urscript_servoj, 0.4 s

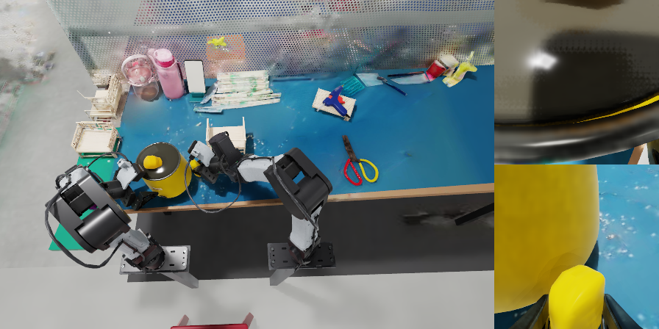R joints 41 103 50 11 -22 -16, 295 106 65, 27 73 -62, 92 -38 -4, 35. L joints 43 87 43 -58 52 102, 227 265 86, 45 -66 -61, -81 -59 4, 94. Camera -161 -34 940, 47 -3 -88, -3 -100 2
servoj([0.7076, 1.8009, 0.8658, 0.1913, -0.3874, -0.2779]) # right
rq_move(163) # right
servoj([0.7586, 1.5197, 0.7514, -1.0093, 0.9010, 1.7851]) # left
rq_move(11) # left

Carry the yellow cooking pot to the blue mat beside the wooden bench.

servoj([0.7346, 1.8254, 0.9163, 0.2620, -0.4145, -0.2695]) # right
rq_move(255) # right
servoj([0.7538, 1.5753, 0.8201, -1.0938, 1.0320, 1.8594]) # left
rq_move(16) # left
